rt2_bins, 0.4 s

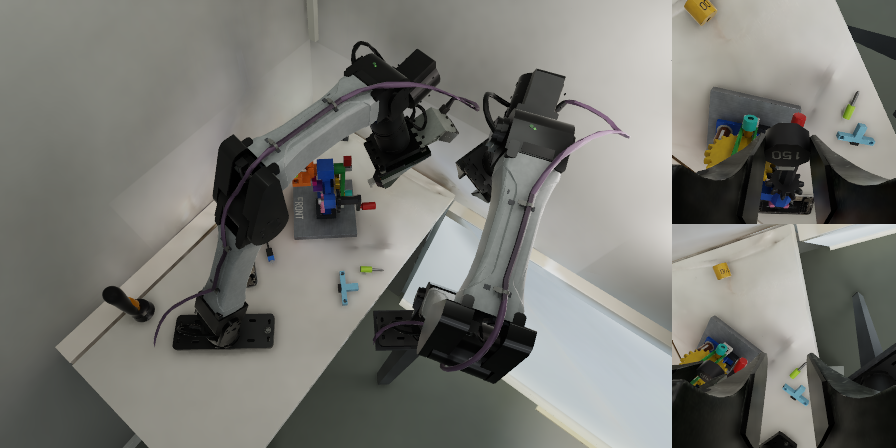R 205 -265 242, 46 -18 -87, -77 -57 -29, 32. L 263 -123 181, 5 -33 -94, -96 -28 5, 34. Camera -192 -8 837, 47 -2 -88, -2 -100 1

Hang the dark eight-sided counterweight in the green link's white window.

0 128 128 128 128 129 128 158 149 125 87 150 131 103 195
